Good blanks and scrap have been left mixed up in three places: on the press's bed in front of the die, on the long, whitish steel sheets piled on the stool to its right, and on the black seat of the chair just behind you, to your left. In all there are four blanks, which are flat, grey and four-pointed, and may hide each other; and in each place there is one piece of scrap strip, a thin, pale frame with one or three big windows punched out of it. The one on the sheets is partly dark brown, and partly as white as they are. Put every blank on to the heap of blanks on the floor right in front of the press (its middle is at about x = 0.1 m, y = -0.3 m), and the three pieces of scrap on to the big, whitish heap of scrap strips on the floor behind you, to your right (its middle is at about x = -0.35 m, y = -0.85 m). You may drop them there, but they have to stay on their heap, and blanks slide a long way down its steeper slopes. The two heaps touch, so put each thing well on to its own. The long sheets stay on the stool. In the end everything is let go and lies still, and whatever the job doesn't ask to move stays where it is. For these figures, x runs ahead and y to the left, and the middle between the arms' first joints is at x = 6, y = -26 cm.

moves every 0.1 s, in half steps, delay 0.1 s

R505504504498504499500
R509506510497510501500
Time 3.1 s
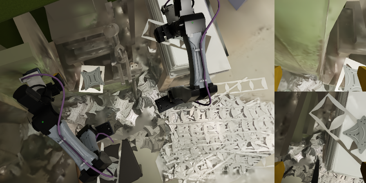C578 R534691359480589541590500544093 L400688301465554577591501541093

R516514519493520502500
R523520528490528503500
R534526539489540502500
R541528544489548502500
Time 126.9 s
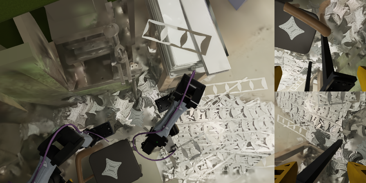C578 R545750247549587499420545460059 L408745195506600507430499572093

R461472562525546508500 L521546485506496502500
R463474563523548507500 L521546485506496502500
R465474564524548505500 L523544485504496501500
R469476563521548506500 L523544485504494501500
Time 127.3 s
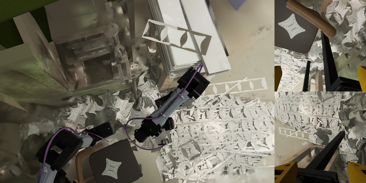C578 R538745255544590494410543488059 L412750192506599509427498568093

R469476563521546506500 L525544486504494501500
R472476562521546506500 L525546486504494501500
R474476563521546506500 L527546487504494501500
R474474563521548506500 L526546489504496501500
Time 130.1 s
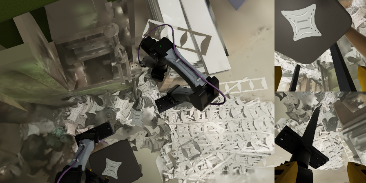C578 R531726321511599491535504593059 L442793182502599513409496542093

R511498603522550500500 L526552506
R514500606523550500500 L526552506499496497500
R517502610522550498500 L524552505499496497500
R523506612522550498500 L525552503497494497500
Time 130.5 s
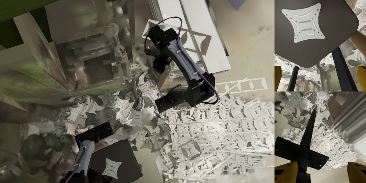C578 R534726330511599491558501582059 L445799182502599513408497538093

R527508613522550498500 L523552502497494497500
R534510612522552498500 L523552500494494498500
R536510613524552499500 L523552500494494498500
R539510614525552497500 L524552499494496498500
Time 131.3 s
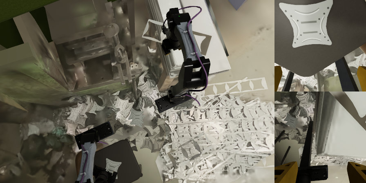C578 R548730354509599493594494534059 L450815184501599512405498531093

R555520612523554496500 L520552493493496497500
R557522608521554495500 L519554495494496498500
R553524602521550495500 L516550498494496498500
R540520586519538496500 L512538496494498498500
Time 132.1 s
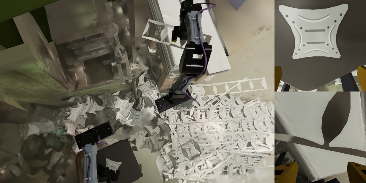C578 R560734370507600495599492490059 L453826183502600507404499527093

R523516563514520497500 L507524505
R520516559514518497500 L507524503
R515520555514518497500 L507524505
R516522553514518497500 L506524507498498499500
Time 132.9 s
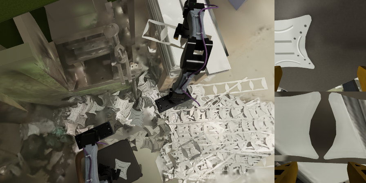C578 R565738374507600495595492470059 L454831183502600506403500526093

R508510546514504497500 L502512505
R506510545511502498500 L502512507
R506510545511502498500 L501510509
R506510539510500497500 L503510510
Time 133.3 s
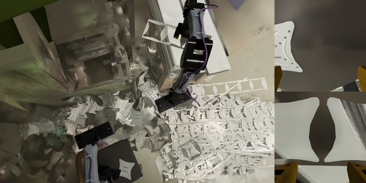C578 R565739376507600496595492469059 L454831183502600505403501526093

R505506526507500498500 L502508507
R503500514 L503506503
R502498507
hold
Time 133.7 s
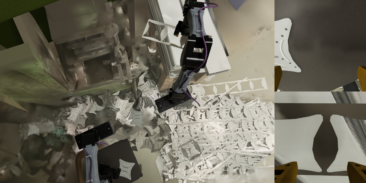C578 R565740380508600500594493468059 L454832184502600506403500526093

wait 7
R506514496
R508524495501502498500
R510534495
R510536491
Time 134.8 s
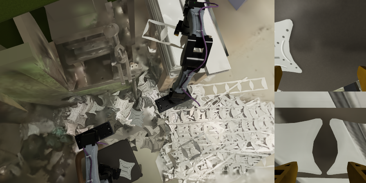C578 R566741380508600501594493467059 L455833184502600506403501526093

R508530495
R508528497
R506528496
R505530493
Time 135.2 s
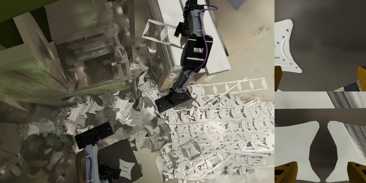C578 R567744380508600501594493466059 L455833184502600506403501526093

R505530493
R505526493
R505520493
R504516491
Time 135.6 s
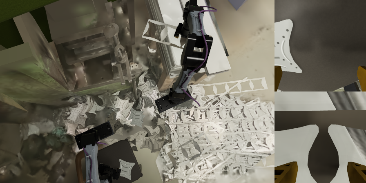C578 R567746381508600502594493466059 L455833184502600506403501526093

R502514490
R502514490
R503510493
R504504495
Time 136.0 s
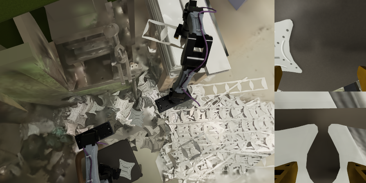C578 R567748380508600501594493466059 L455833184502600506403501526093

R503502497
hold
hold
R501500498498500499463
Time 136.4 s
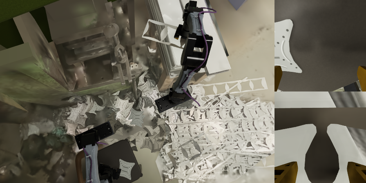C578 R568748380508600501594493467059 L455833184502600506403501526093

R501500498498500499462
R501500498498502499481
R501500498498502499487
R501500498498502499487
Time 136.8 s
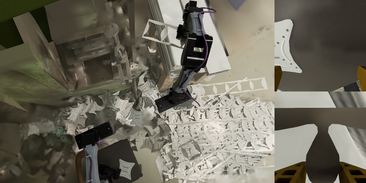C578 R568748380508600501594492467036 L455833184502600506403501526093

R501500498498500499487
R498490499
R498480499
R496462499
R494444498
R491420496501504503490
R488404491501506503490
R510414469502520505490
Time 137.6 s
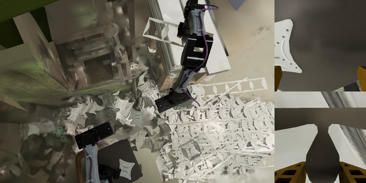C578 R568742380510600500594491467036 L455833184502600506403501526093

R533428448503532508490
R541444439503536508490
R547448435507538509490
R541456432507536509490
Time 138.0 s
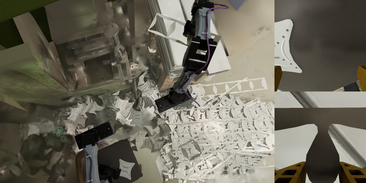C578 R576735376509600499588491454036 L455833184502600506403501526093

R539464432506536511490
R539466432508536512490
R537468433508536512490
R536468435510536513490
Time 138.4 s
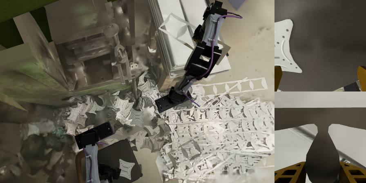C578 R586733367509600497579491440036 L455833184502600506403501526093

R536468435510534513490
R534472434511534511490
R532472435511534511490
R530474434512534509490
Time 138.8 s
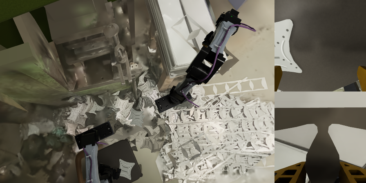C578 R599731355506600496564493423036 L455833184502600506403501526093

R529474436513534510490
R529476436513532510490
R528476438514532508490
R528478440512530507490
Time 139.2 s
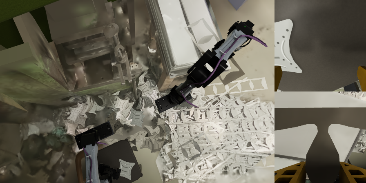C578 R609731343503600497546496411036 L455833184502600506403501526093

R525478441513530505490
R525478441513528505490
R527478442516528504490
R529478443516528504490
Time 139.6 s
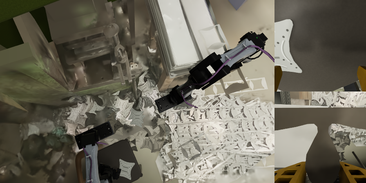C578 R617731331502600497528497404036 L455833184502600506403501526093

R530480445516528502490
R534482447514528501490
R537484450514528501490
R526484476515518499490
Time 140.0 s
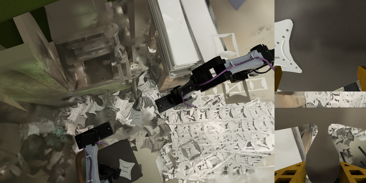C578 R624731318501600499509499400036 L455833184502600506403501526093

R529490475514518501490
R533492470515520499490
R544494457515526499490
R535492466514520497490
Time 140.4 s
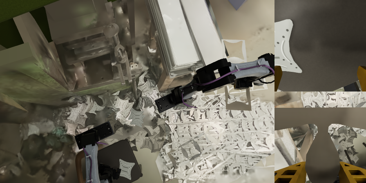C578 R629732309499600500495500400036 L455833184502600506403501526093

R538492470513518494490
R543496467513520494490
R553502456513524494490
R546500464514520492490
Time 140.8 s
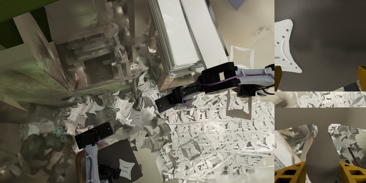C578 R634734299497600501482500402036 L455833184502600506403501526093

R545504466512520492490
R550504466513522490490
R559512454511526489490
R551508464511522489490
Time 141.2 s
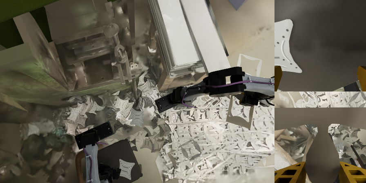C578 R639738290496600502470500405036 L455833184502600506403501526093

R548512465508522490490
R551514464508522490490
R557520453506526490490
R548516461506524490490
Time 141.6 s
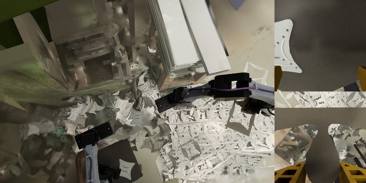C578 R644743281495600502459500409036 L455833184502600506403501526093

R546520460506524490490
R546522458504524489490
R553530447504526489490
R546524460504522491490
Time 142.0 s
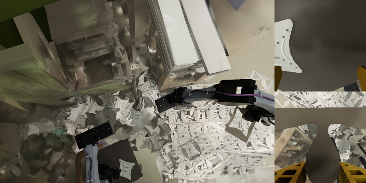C578 R648749272495600503449500414036 L455833184502600506403501526093

R544524459504522491490
R545526455502522490490
R549534446500526489490
R541528454500522489490
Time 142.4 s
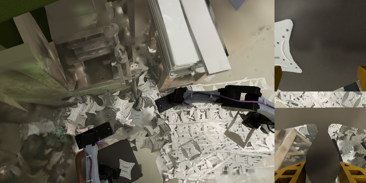C578 R651755265494600503441499419036 L455833184502600506403501526093

R538530452499522491490
R539530449497522490490
R545538440495526490490
R537530450497522490490
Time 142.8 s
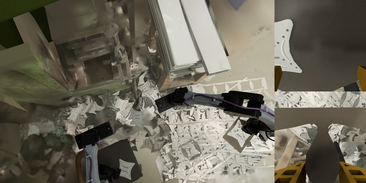C578 R654763257494600503433499426036 L455833184502600506403501526093

R533532448495522490490
R534530447495522490490
R537532444495522490490
R535532447495522490490
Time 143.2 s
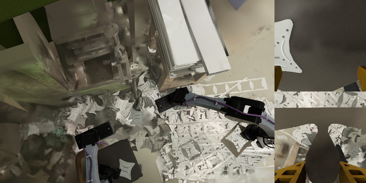C578 R656771248495600502426498433036 L455833184502600506403501526093

R526518465497516490490
R525510473497514490490
R528506477497512490490
R529508475495512490490
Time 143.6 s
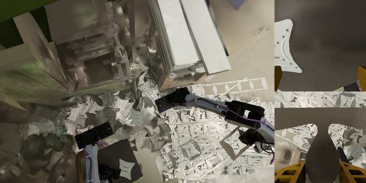C578 R658777242495600501420497439036 L455833184502600506403501526093

R525510475497512492490
R521508478497510492490
R523504479497510490490
R521502480499508491490
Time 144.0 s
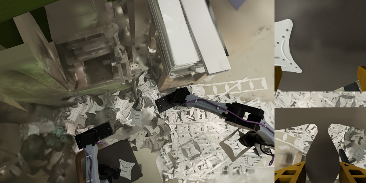C578 R659780238496600500418497443036 L455833184502600506403501526093

R522502481499508491490
R524502483498508493490
R521498489498508493490
R519494495498506493490
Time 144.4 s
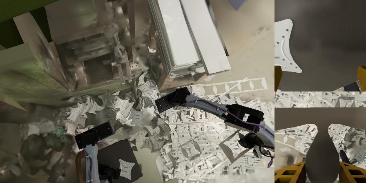C578 R660782236496600500417497445036 L455833184502600506403501526093

R517492496498504493490
R517490496498504493490
R517490496498504493490
R516490498498504493490
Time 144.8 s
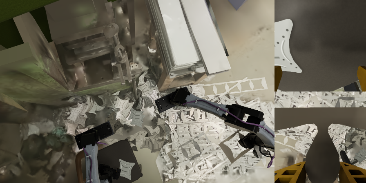C578 R660782236497600499416497446036 L455833184502600506403501526093

R514492497500502494490
R511494500
R508494501
R503498503
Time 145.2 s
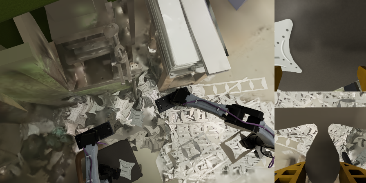C578 R662781235499600498415498447036 L455833184502600506403501526093

R500500504
R500500504
hold
R500500504500500500540
R499500504500498500540
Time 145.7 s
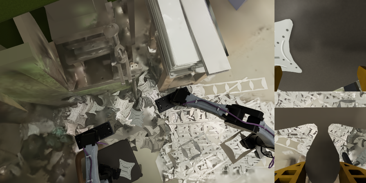C578 R662781235499600498415498447042 L455833184502600506403501526093

R498498506502498501540
R495496507502496501519
R489490517501492503511
R484482526500488504500
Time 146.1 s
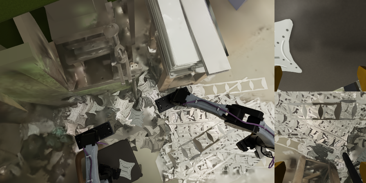C578 R662781235499600498415499447091 L455833184502600506403501526093

R471468542501478509500
R466442553499468508500
R468420565497460507500
R464412572497456507500
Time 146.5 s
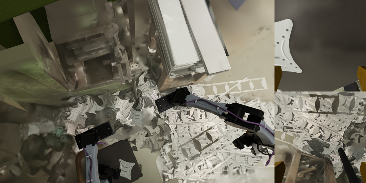C578 R657781240494600501419496442092 L455833184502600506403501526093

R461422562496460509500
R446434561497460514500
R436440559495460518500
R433444556495462518500
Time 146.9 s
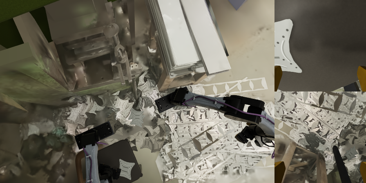C578 R653772250494600500430496428092 L455833184502600506403501526093

R434438558495460518500
R432436559493458517500
R431440555493460517500
R428442558493460517500
